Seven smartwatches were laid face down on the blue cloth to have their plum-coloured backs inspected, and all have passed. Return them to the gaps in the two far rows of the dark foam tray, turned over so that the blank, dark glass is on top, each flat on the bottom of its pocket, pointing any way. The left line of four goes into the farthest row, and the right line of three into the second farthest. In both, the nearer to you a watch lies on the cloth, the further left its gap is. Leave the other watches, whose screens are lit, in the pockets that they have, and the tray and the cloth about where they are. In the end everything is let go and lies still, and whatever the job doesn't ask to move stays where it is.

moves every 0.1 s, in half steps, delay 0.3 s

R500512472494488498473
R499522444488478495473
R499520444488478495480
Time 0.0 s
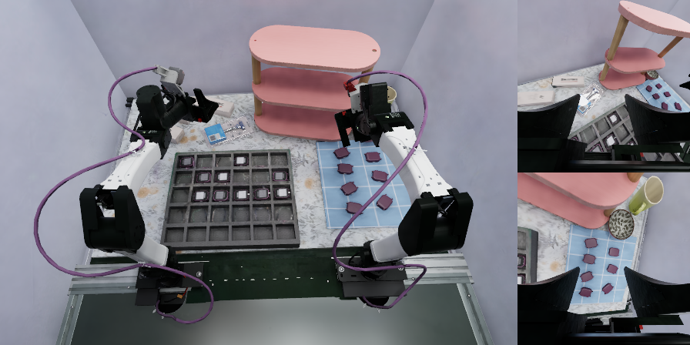C559 R574684394509573568595474516090 L454665415554514583583476450091

R500514434488470497500
R502508432490466497500
R504514440490470497500
R502522430486464497500
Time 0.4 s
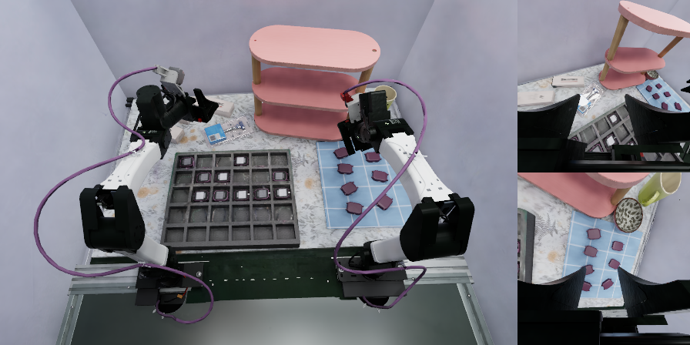C559 R573688387505577563593473525064 L454665415554514583583476450091

R498526428484458497500
R499536420482452499500
R499538414480448501500
R495538420482446503500
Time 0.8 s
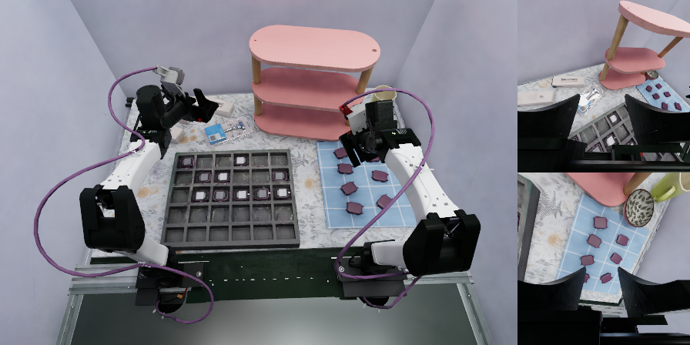C559 R574691378497581559588474539064 L454665415554514583583476450091

R493540423482444505500
R490544429482442507500
R490544433481442509500
R488544441483440513500
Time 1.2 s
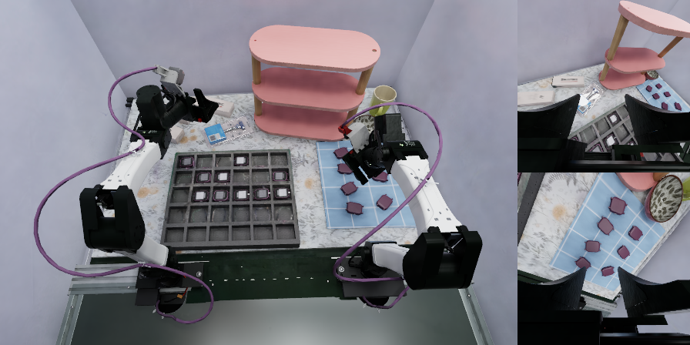C559 R575698367486586549578479559064 L454665415554514583583476450091

R485544445485440515500
R484532461491454513500
R484534465491456515500
R484530471493458516500
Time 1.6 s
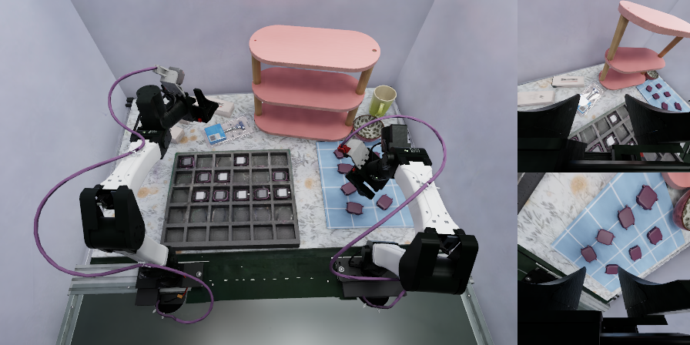C559 R575705358474590536562487577064 L454665415554514583583476450091

R486530473491462515500
R486530475491466515500
R485526481493472516500
R485522483495476516500
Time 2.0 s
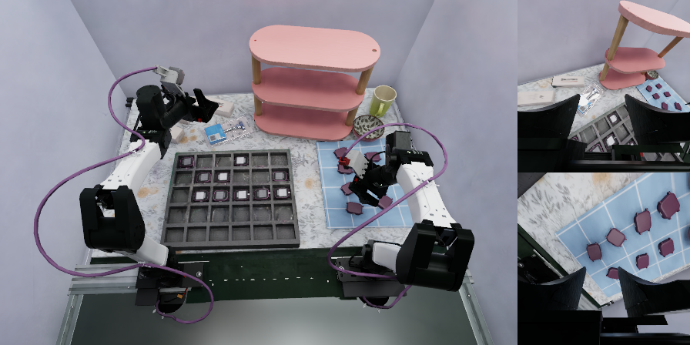C559 R575710354465590526547493588064 L454665415554514583583476450091

R487520483495480514500
R485518483495482514500
R487516485495482514500
R487514485495486514500
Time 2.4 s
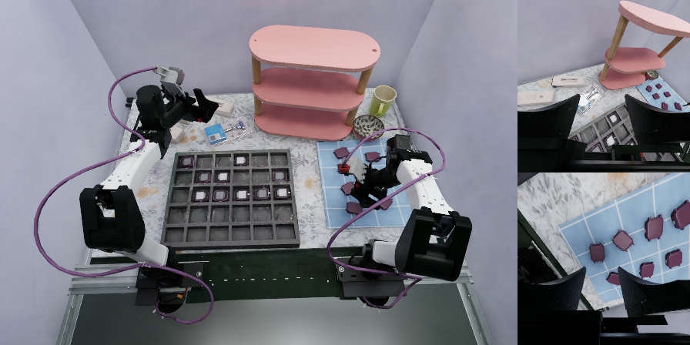C559 R575714353459589519535497593064 L454665415554514583583476450091

R487508487495490512500
R487502489497494512500
R489500491497496510500
R489500491497498510500
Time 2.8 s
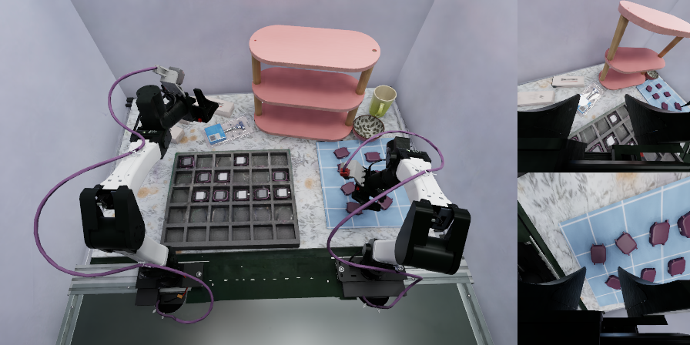C559 R575717352456589515528498596064 L454665415554514583583476450091

R489500491497500510500
R491498489495500510500
R491500489496500508500
R495500492
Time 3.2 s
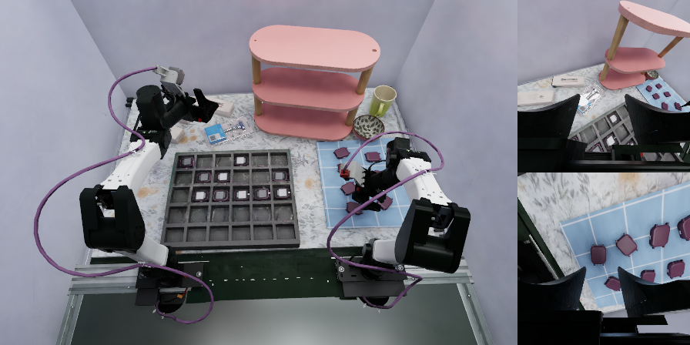C559 R574717352455588515527498596064 L454665415554514583583476450091

R496498496
hold
hold
hold
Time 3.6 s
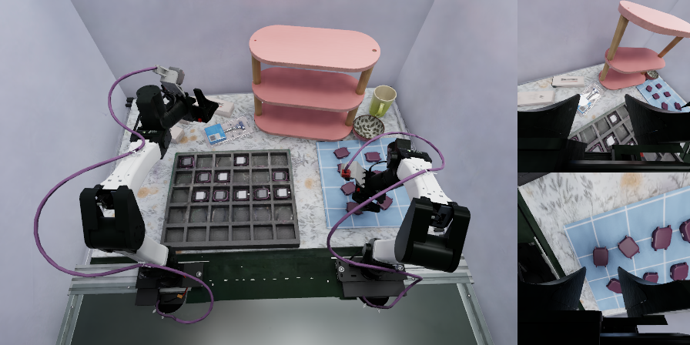C559 R573717351452586513527500596064 L454665415554514583583476450091

hold
hold
R504514500
R504526500
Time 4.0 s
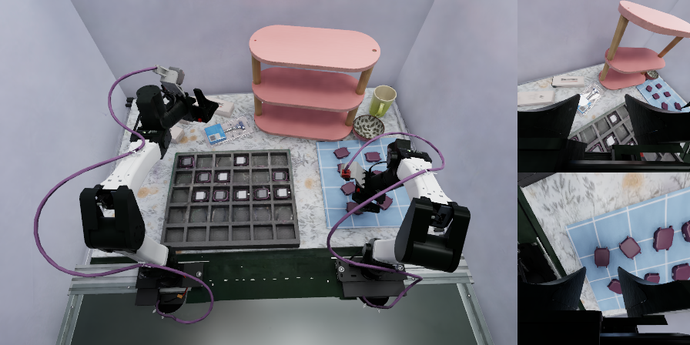C559 R573717351451586513526501596064 L454665415554514583583476450091

R506540498
R506546500502500496500
R508534506506500496500
R507530512508500495500
R507526514508500495500
R507530512506500496500
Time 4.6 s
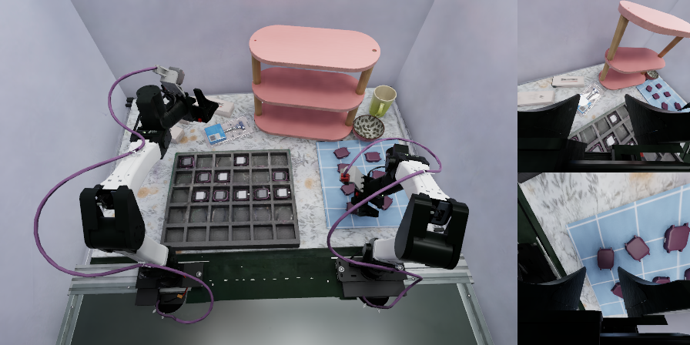C559 R573722349450586510527504596064 L454665415554514583583476450091

R505524510504500496500
R505520510504500496500
R505518510506500496500
R505522508504500496500
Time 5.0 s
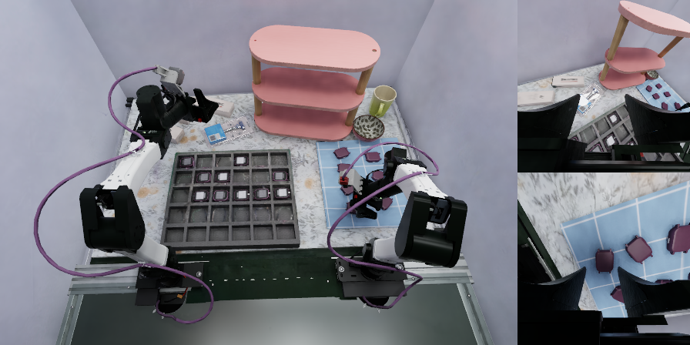C559 R573726349451586511527503596064 L454665415554514583583476450091

R506524506
R506522506
R505516508504500496500
R505510508506500496500
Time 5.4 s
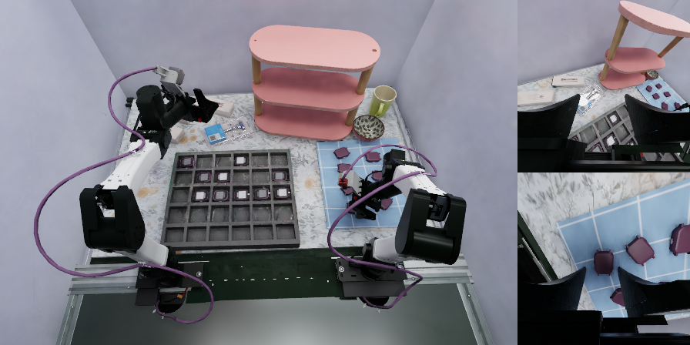C559 R573728349451586512527502596064 L454665415554514583583476450091

R505506508504500496500
R506506506
R504504504
R506504504
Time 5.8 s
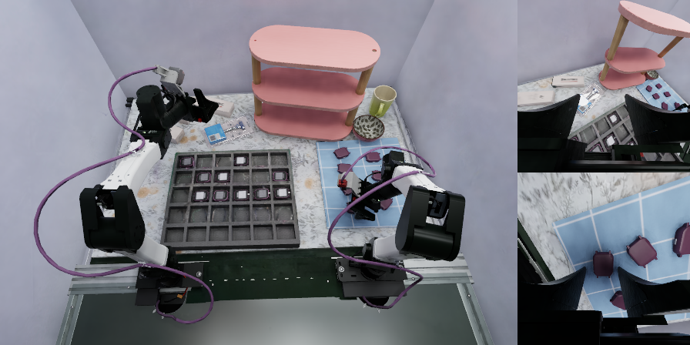C559 R573730350451586512527502596064 L454665415554514583583476450091

R504504504
R504502502
R504502500
hold
hold
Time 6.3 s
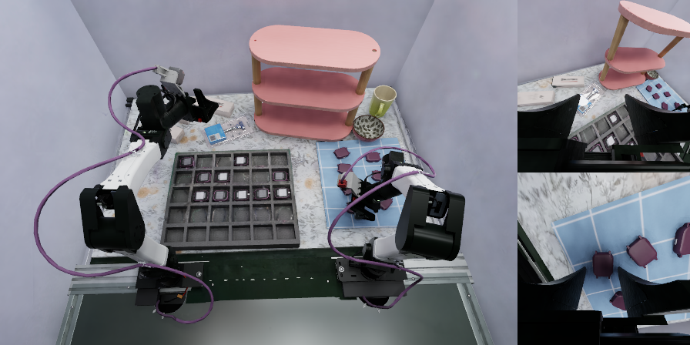C559 R573730350451586512527501596064 L454665415554514583583476450091

hold
hold
hold
hold
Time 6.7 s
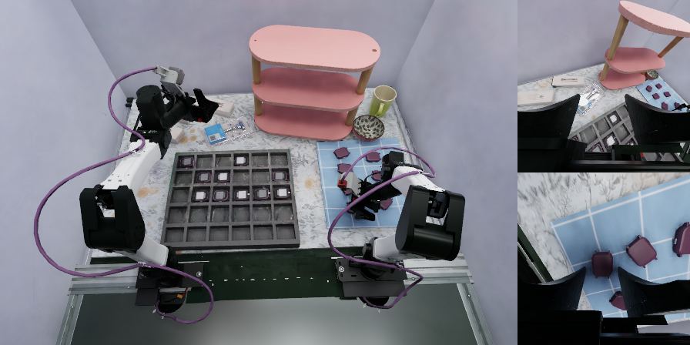C559 R573730350451586513527501596064 L454665415554514583583476450091

R500500500502500500465
R500500500502500500465
R500498502502500500474
R500496502502500500490
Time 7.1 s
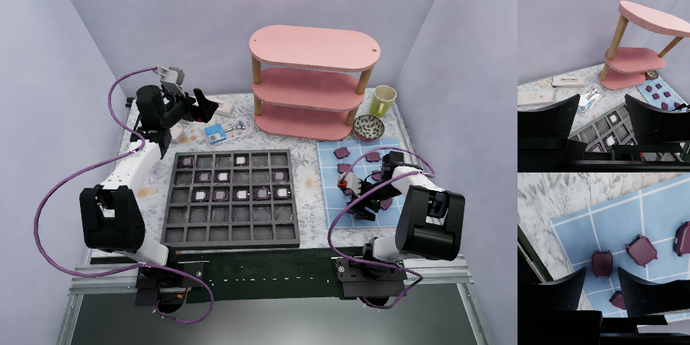C559 R574730350452587512527501596060 L454665415554514583583476450091

R500498502502500500490
R500498502502500500490
R496472504500502502490 L512506473508506504500
R490446505498506504490 L523510445517512509500
R492448507498506504490 L523506447517512509500
R483438513489516509490 L532478438531516514500
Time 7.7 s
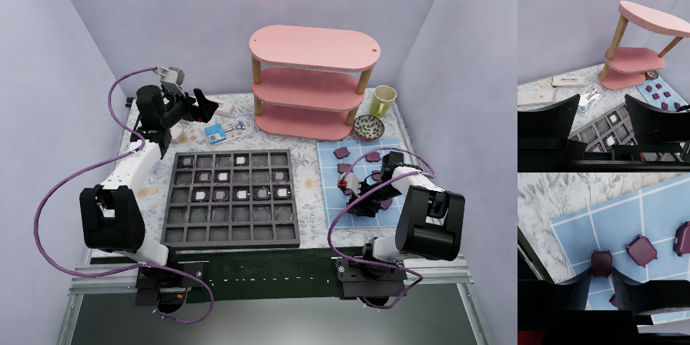C559 R574731350452587513527500596040 L454666415554515583583476450091

R473440510481526517490 L542454434545522515500
R472450504479526519490 L540462440541520515500
R461444508474530524490 L542470432543524515500
R449442507470534530490 L544470433547524517500
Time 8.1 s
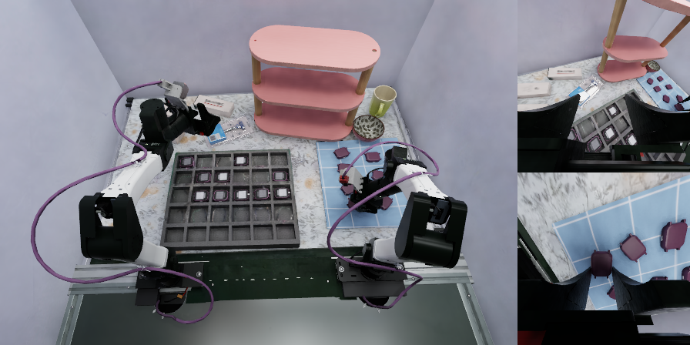C559 R574724351453587515530500595040 L455673407555517582583479448091

R453452507474528526490 L537474446539520514500
R447446513472530528490 L542472440541522515500
R439442512468534532490 L542466440547524515500
R429432520464536536490 L546478429549526517500
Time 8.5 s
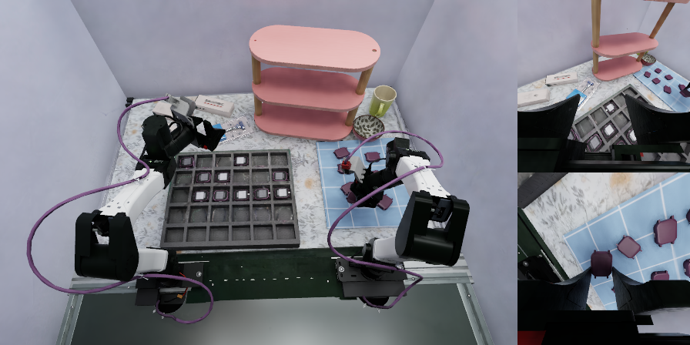C559 R571717353449585515542510590040 L460674397561510578579491439091

R422426525463540540490 L551482423551528519500
R416428525459540542490 L552474429555528519500
R412428525457540541490 L550474435555528517500
R408428526455538541490 L548476439555528517500
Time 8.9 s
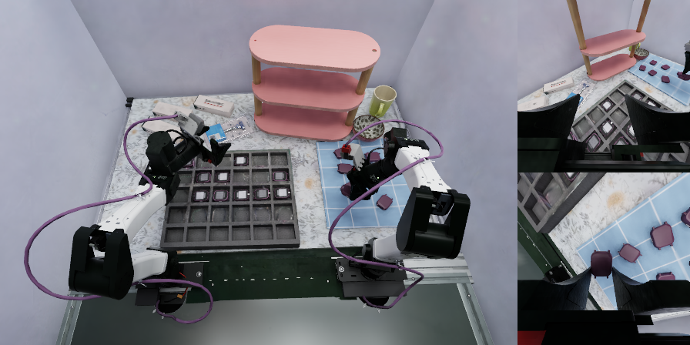C559 R566710356443581514553524582040 L466676388568504573573505432091

R408428528455538543490 L546478443555526517500
R406428528453536543490 L543478445555526517500
R406430530453534543490 L543476447557526516500
R404430530451532543490 L543476451557526514500
